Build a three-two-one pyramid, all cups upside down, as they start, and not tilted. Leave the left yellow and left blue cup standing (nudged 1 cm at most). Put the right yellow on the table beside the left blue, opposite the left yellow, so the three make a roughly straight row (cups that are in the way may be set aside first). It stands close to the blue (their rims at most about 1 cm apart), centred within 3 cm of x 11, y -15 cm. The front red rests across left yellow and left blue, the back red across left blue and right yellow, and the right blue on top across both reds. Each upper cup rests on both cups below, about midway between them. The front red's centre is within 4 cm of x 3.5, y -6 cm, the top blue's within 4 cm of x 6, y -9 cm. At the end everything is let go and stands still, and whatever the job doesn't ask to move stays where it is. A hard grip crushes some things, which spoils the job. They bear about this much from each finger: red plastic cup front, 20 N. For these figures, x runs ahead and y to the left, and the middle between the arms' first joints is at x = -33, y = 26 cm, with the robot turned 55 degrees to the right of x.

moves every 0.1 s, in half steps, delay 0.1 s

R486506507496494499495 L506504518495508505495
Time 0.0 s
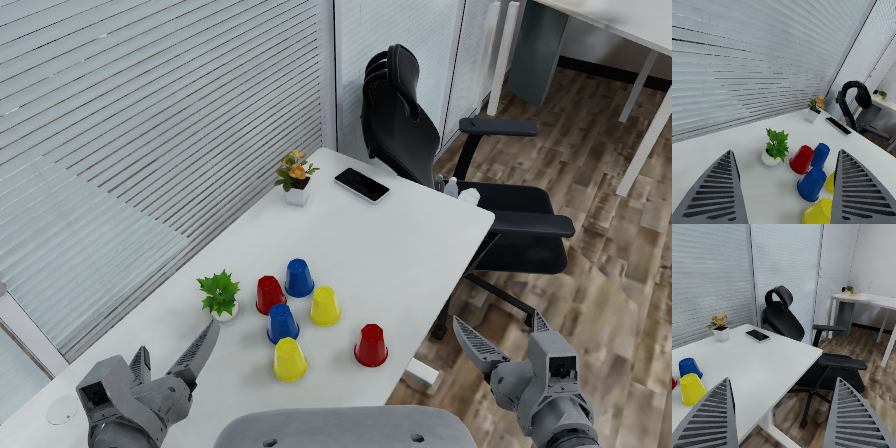C546 R564670358497536593600498504119e549631195 L435673352498537593593466516119e455629191

R474512515494488499495 L513508533490516510495
R459518530491480496495 L524504552487524514495e405610570
R447522538487476495495 L528502563487528514495e388626605
R460510532493482496495 L524496550493522513495
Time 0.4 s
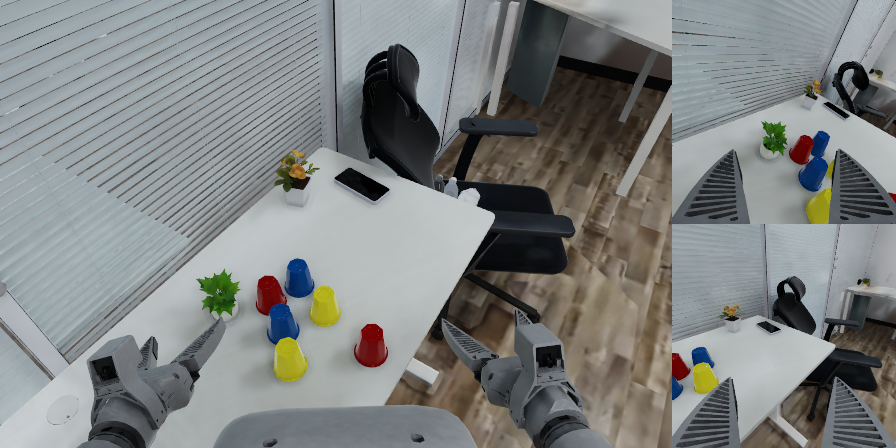C546 R556676361486544589599497517110e555641202 L438677359507548588597475506111e443644202

R460506534495482497495 L521494547494520511495
R449518536489478496495 L521502547489522512495
R456516536489482494500 L519498547491520512500
R457514538491482494495 L519500547491520512495
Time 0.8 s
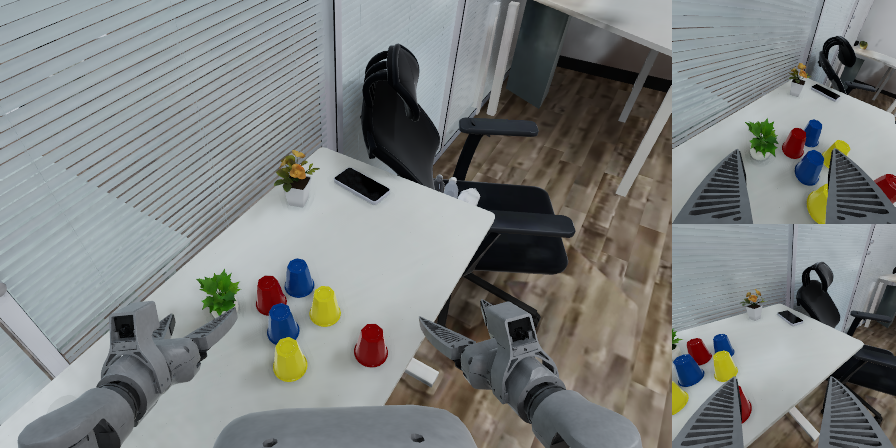C546 R547679367477550583596496529103e564655218 L442677367515554583598482493104e427658222

R443520539489480494495 L514506548487522514495
R447518538491482494500 L507512546485522515500e321452613
R449516540491484494495 L503512554484524519495e326436637
R445522539487484493495 L499510561483526523495e343424653
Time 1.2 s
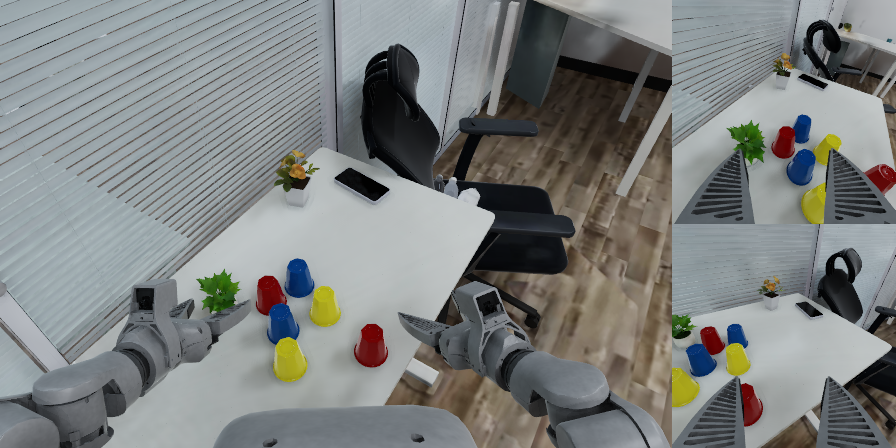C546 R537684374469558576591496541095e572665238 L448680373523560577597486482097e407655240

R450516541489486494500 L495506560485524521500e378422642
R454518541490490492495 L489500561490520520495
R456522544486494489495e610474664 L502500556490520516495
R458526544484494486500e587470668 L503498552491518514500e447416597
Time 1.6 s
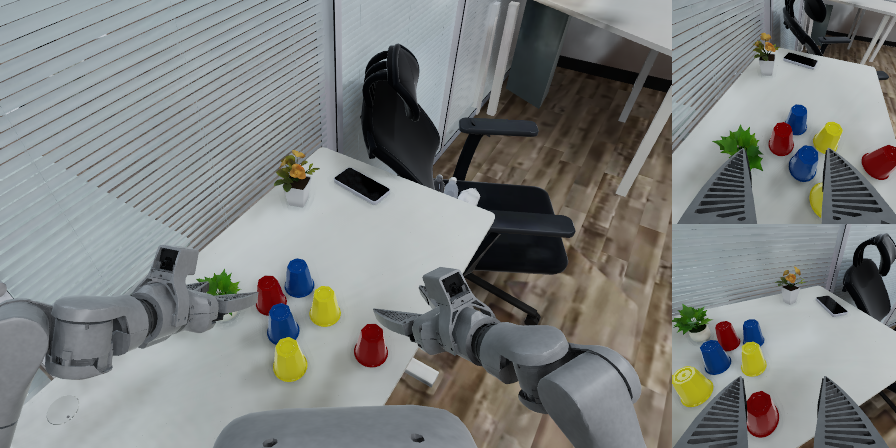C546 R527688378463561570588497548089e580667256 L450683382527570566595494468090e389644262

R450530551481494484495e556470680 L501498553491518514495e453406596
R450528561481496484495e523470679 L502498556491520514495
R458522565485498485500e497474657 L501490555493518513500
R460514571488502487495e472478633 L500490559493518513495e492418594
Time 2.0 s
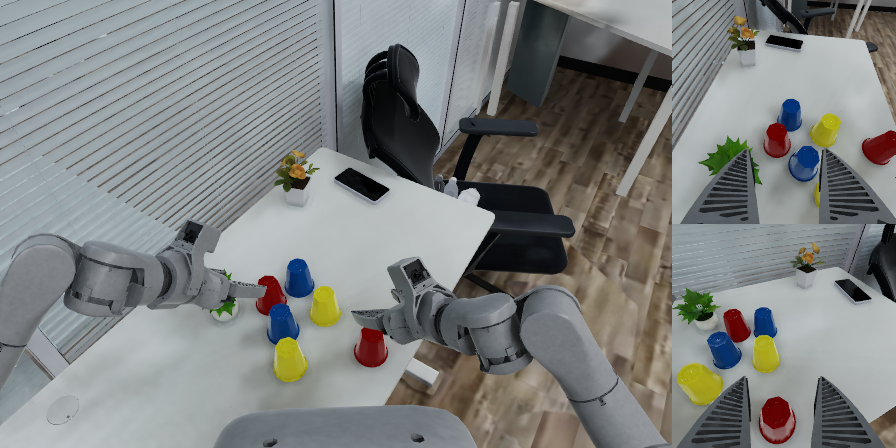C546 R514696384465573559585498553081e585664281 L454686391530579554588498453083e382627284

R455508568491504492495 L505494562489520514495e496398604
R457502548495504497500 L495480564495514513500
R453506539493504496500e555426598 L496472577497516514495
R447516538489506496500e595376633 L513502566488526516495e534406607
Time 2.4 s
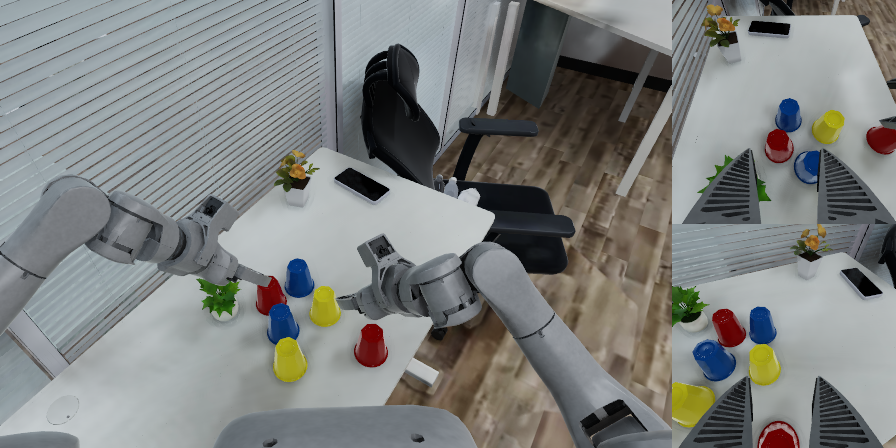C546 R505700391468578554585498553076e581660299 L457689398530585543582500442077e383614301

R487510569491514492500e576366635 L510498578488528516500
R501496584496516491500e525390614 L513492584493528515500
R504474570503512497500 L517488555496516507500
R487478544502506500500 L514492540499514506500
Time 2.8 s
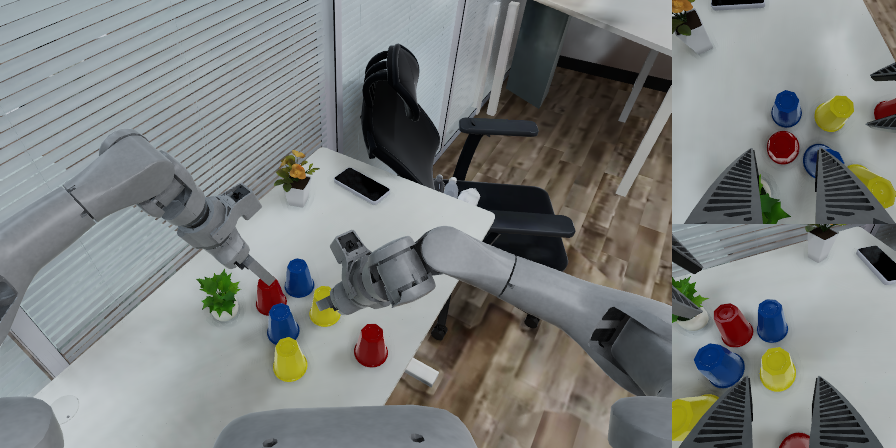C546 R499705396474583549587498549076e590642318 L458696407526593527569502428073e392600320

R479502520496504499500 L507520526494518509500e545448546
R481504510e490472529 L508512520494512507500e537452537
R485496515500502500500e492472527 L505490534501510504500
R484496519498504500500 L507508516497512505500
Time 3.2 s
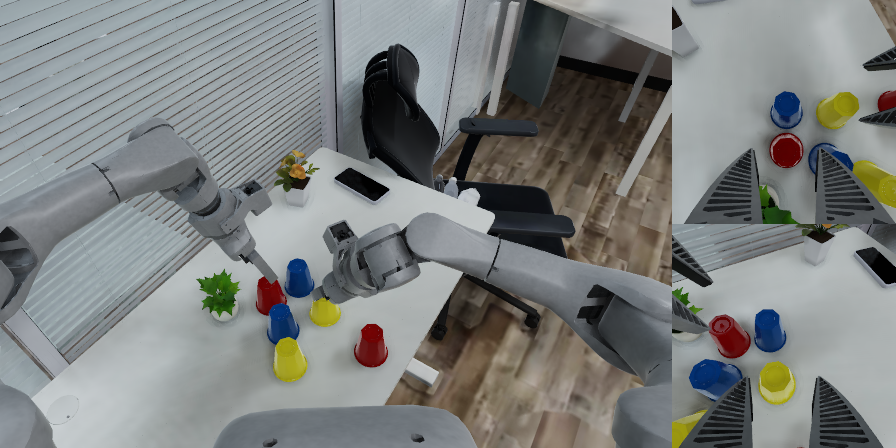C546 R496705400476584548588499547076e587638323 L459699410524595520562501422073e400593328

R489498514 L504510509497508503500
R488500508 L506506511500506502500
R489504506498502500500e496474520 L501514506497508503500
R491502504e501468523 L501508504497506503500e519480514
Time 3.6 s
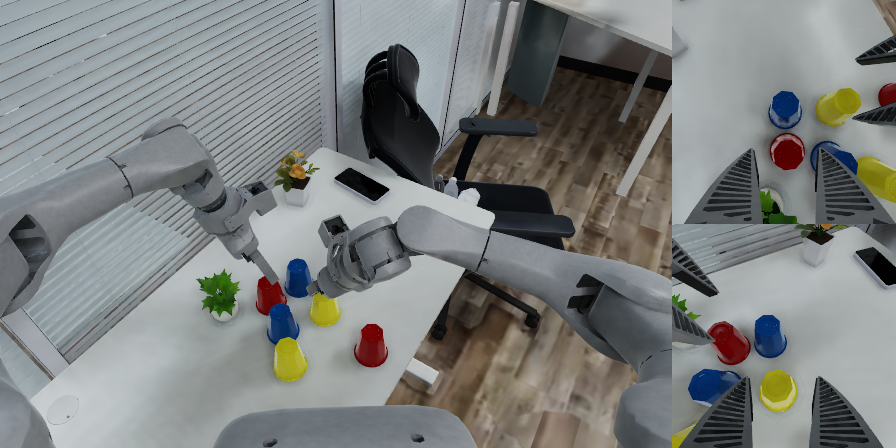C546 R493707401477586546589499546076e585635326 L460703410522596515557500418073e405590331

R492488517 L503504507499504504500e518480512
R491494514500502500500 L504500511500504502500
R492502507 L505504507500506502500
R491502504e496474518 L501506504500506502500
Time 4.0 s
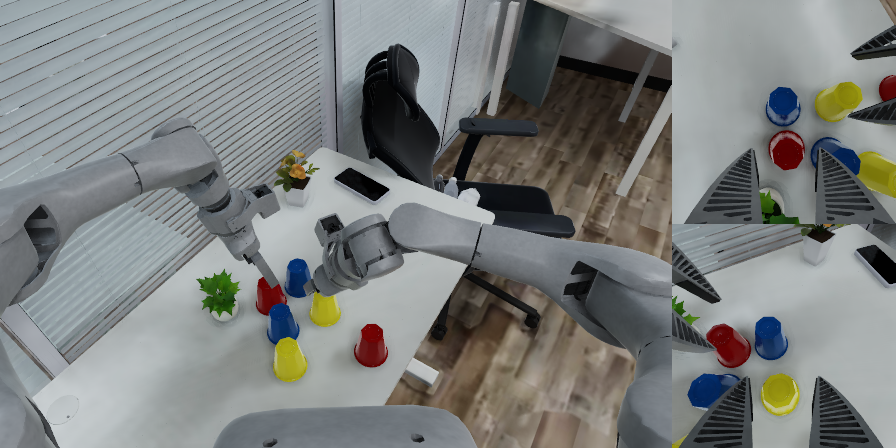C546 R492706403478586547590499544076e585632329 L460705411521597513555500416073e408588334

R491504502498500500500e498468520 L501508504500506502500
R493492515 L501508504499504504500
R495492513 L501504504
R496500501
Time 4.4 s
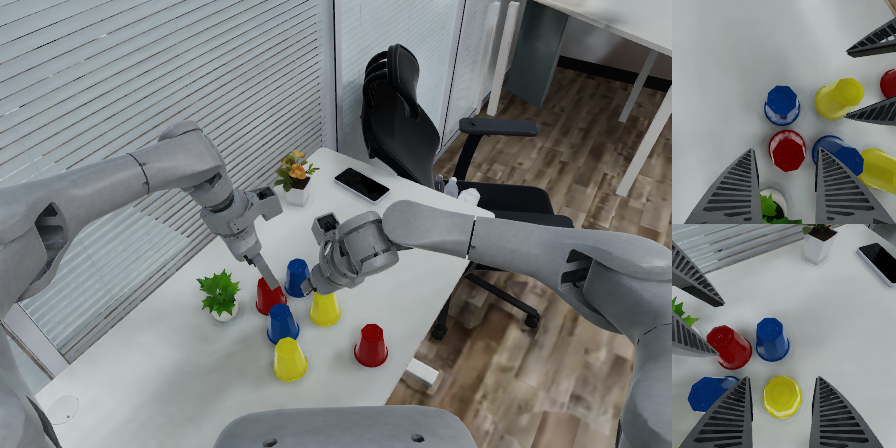C546 R491707404478586546590499544076e584629331 L460706411519597512552500415073e410588335

L497500503
hold
hold
hold
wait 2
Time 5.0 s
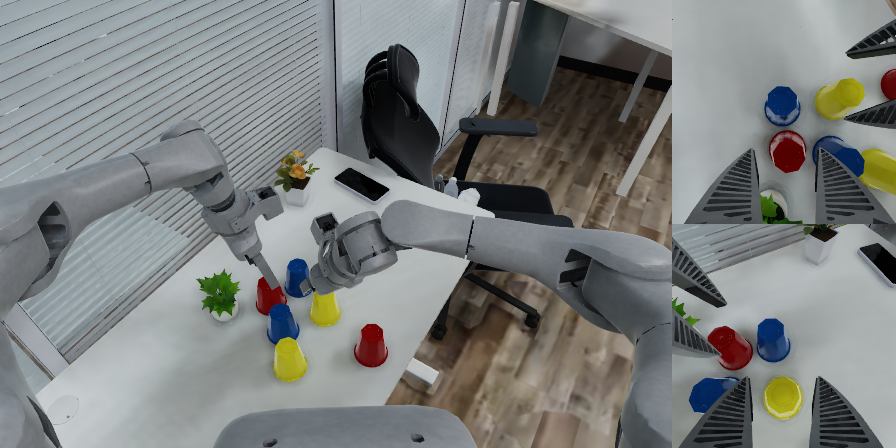C546 R491707404478586546590499544076e584629331 L460706411519597512552500415073e411588335

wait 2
R501514496 L503514497
R504530493 L506530493
R504554491498500500500 L508554491
R504572489e498516491 L510570492
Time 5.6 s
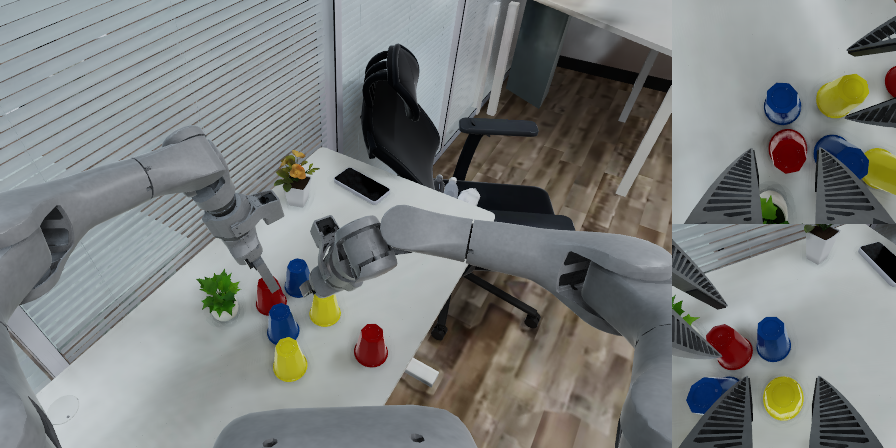C546 R491710404478586546590499544076e584630331 L460710411518598512552501415073e411590335

R502550492e498504498 L506550493
R498530500500502500495 L503536497498502498495
R499526506502502500495 L502534500500502498495
R500530500500500500495 L503534497500500500495
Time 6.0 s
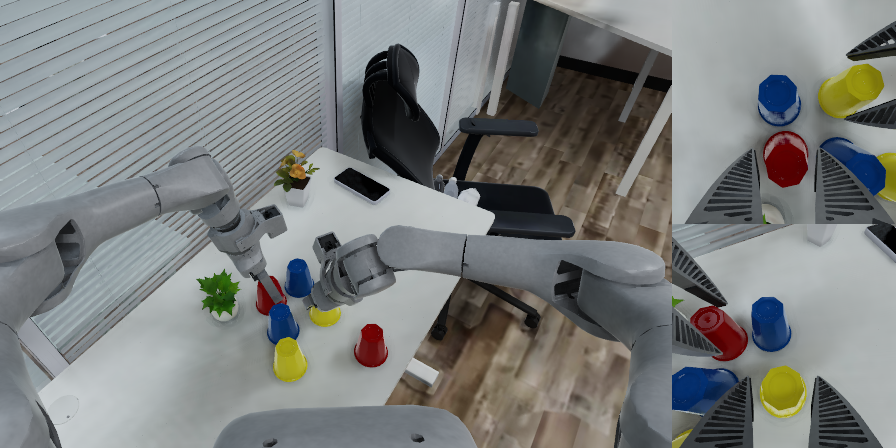C546 R491720403479586546590499543071e583632330 L461720410520597512551500414068e413595336

R499530494498500500495 L501528496
R499516496500500500495 L500514500500500500495
R499510496500498500495e502496502 L500506502500500500495
R499506496500498500495e503494503 L500502500500500500495
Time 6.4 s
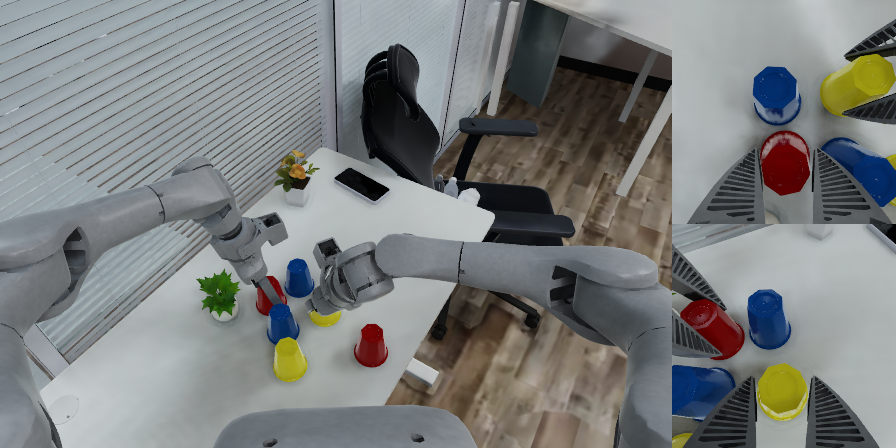C546 R491723403479587545590500544064e582633329 L461723410519597512552500414063e413597336

R499496504500500500495 L502502498500500500495
R500496502500500500495 L502502498500500500495
R500498502500500500495 L502502498500500500495
R500500500500500500495 L500502498500500500495
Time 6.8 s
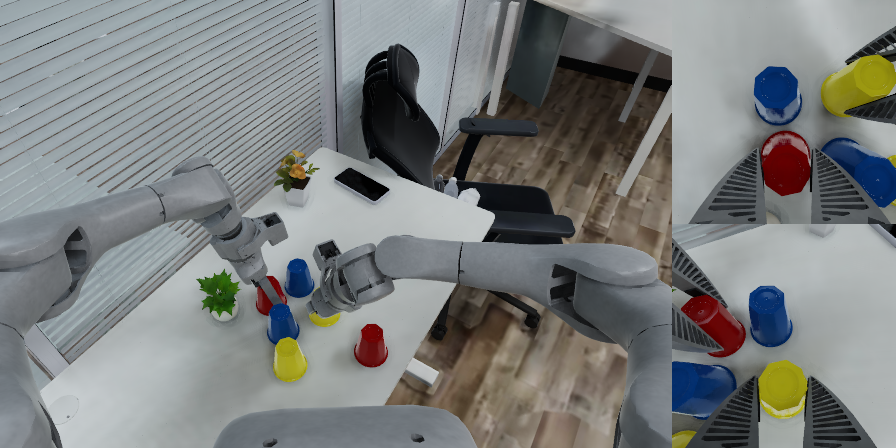C546 R491724402478587545590500544057e583632330 L461723410519597512552500414060e414597336

R500500500500500500495 L500502498500500500508
R500498500500500500495
R500482500500502500508 L502484498
R500466500 L502468498
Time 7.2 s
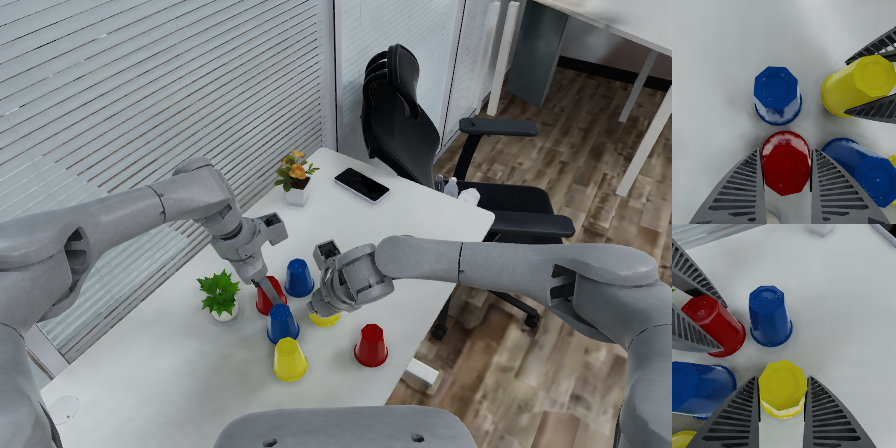C546 R491724402479587545590500544056e583632330 L461723410519597512551500414060e414597336

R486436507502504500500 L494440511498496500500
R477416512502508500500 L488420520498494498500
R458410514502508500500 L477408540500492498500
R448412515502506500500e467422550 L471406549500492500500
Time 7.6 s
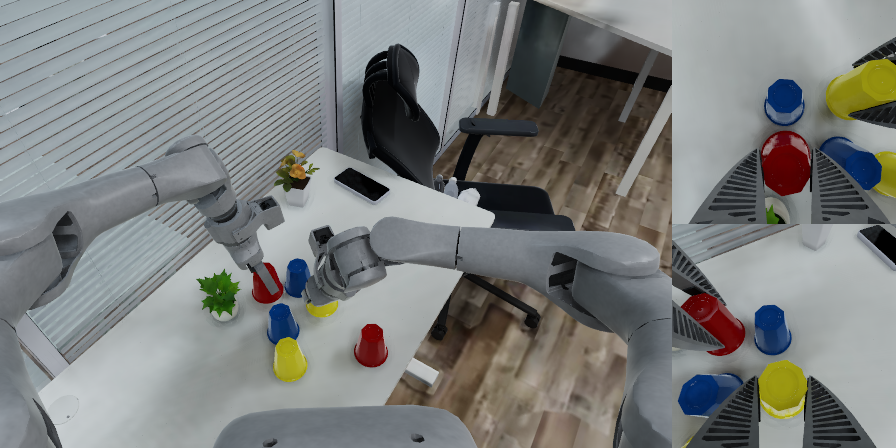C546 R489712402481587545592499539056e581628333 L459711413519597512553500415058e413591336

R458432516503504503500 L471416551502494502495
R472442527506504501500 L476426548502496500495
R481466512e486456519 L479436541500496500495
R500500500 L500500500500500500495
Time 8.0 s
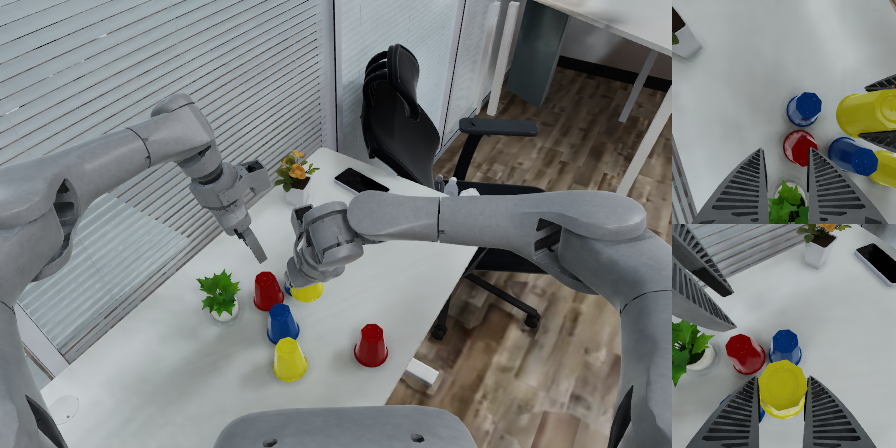C546 R482702404483587546593500536056e576618339 L453695422519598512557499418051e417583338

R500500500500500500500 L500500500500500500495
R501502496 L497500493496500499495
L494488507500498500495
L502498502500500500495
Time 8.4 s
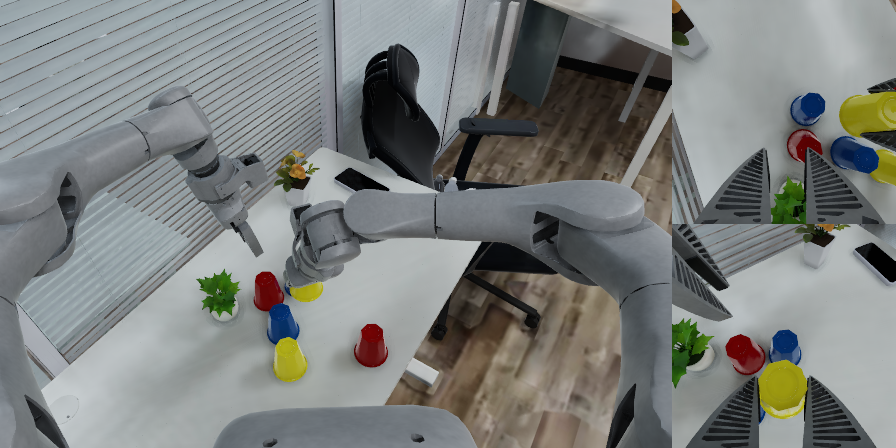C546 R482702404483587546594500535056e576615340 L453695422518598512557499418042e418582338

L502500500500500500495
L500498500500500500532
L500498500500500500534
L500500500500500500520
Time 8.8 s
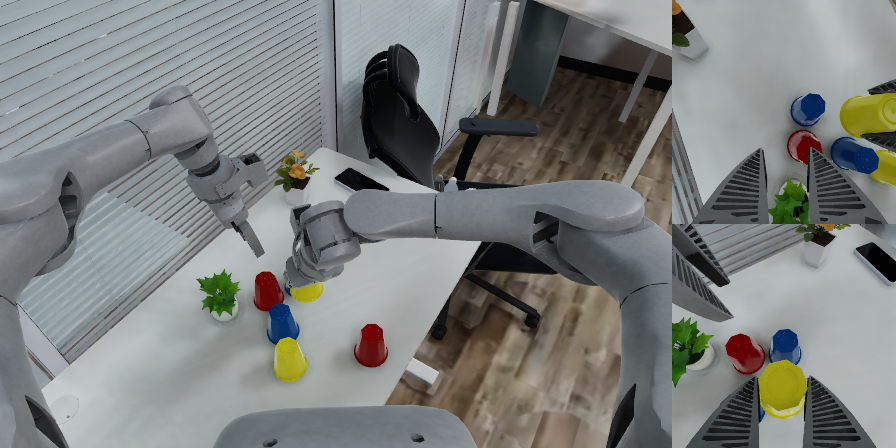C546 R482702404483587546593500536056e576615340 L453695422518598512557499418069e418582338

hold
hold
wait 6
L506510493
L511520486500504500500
